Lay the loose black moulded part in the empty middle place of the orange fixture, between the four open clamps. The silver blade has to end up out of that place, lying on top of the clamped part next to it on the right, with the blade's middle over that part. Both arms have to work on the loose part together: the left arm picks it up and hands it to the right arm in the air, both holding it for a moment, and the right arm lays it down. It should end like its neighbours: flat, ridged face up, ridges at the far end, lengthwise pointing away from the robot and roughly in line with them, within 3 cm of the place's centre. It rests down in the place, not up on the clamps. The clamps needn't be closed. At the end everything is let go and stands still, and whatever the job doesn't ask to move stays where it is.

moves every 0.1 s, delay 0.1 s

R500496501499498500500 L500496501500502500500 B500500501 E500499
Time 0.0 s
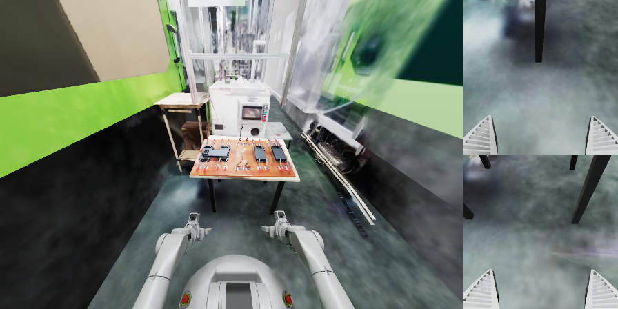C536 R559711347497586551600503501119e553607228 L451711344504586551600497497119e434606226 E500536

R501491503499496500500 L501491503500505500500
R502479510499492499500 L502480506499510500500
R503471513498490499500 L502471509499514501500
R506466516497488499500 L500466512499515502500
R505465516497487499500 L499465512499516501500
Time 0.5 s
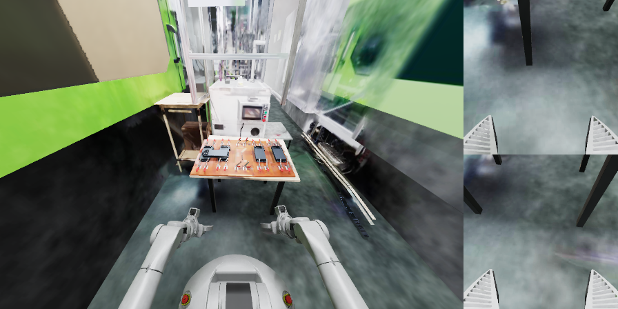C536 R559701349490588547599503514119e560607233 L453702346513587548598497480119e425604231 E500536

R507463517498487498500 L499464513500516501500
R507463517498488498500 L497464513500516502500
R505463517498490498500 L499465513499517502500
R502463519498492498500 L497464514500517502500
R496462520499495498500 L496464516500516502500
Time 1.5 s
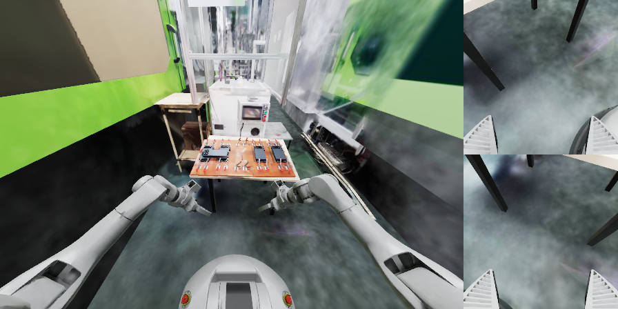C536 R552672363484590539595503533119e591596261 L456669357535589530570496428119e395580260 E500536

R468436533501519498500e554431566 L497465524501515502500
R470449525501514499500e558431557 L496477517502508502500
R496448529500523497500e568393573 L496476519502509501500
R507451533500526495500e547382577 L501475517500514501500
R502448537502526496500e524373581 L498467526502515502500
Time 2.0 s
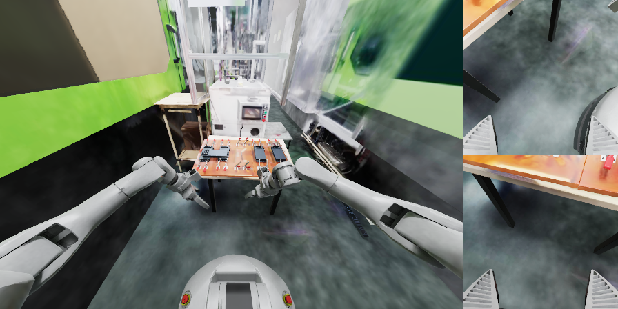C536 R530657369485590541597504524119e600577281 L457658363539590520551496414119e392566273 E500536

R506447541503525496500e507385572 L498465529503515502500
R510447546504523495500e495397562 L499466527502515501500e503464531
R510448548505516495500e489416548 L499466527502515501500e505463531
R503450549507507496500e486439533 L497462531503515501500
R489462538507496500500 L499469525502512501500
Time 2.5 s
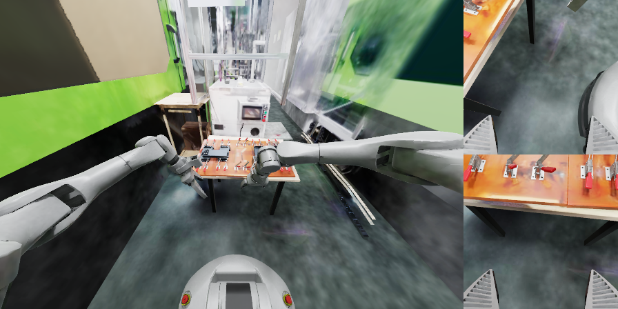C536 R527642381498590544600500504119e601548301 L457644373542590509526498404119e393552287 E500536

R488484517502491500500 L502477519502509501500
R495494508500493499500 L502488510502505500500e504480512
R497495507501495499500e497482505 L501495505e500481507
R499497504e499484504 L496493507
R498492507 L499495505
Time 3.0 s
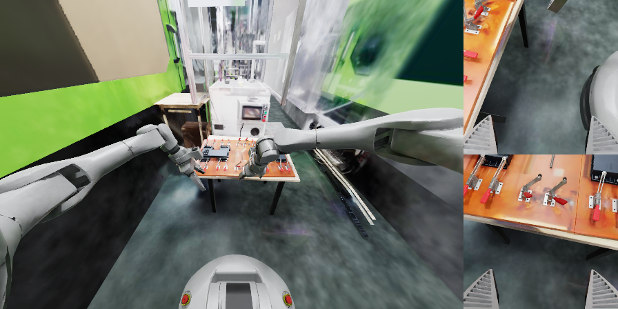C536 R524639385493589545599500515119e599540305 L458638378542591507518500402119e395544293 E500536

R499496503
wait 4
B504502498
B509504497
B513507496
B517509496
B519510495
